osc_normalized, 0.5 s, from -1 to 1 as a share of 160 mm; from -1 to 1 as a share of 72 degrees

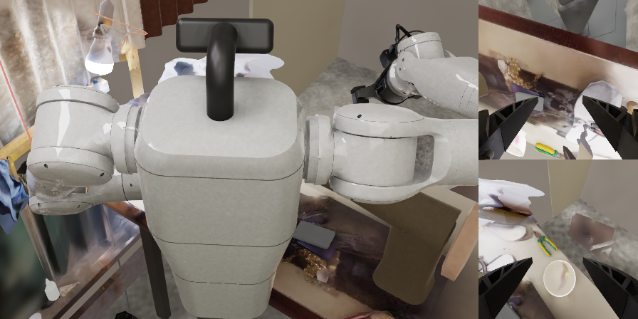R 461 -311 220, 55 14 -83, 26 -96 1, 89. L 212 -65 51, 17 -27 -95, 26 94 -22, 90. Camera -574 -55 1093, 69 4 -72, 6 -100 0

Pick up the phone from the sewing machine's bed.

[0.000, 0.000, 0.000, 0.000, 0.000, 0.000, -0.98, -0.038, -0.511, -0.099, 0.076, -0.134, -0.085, -1.00]
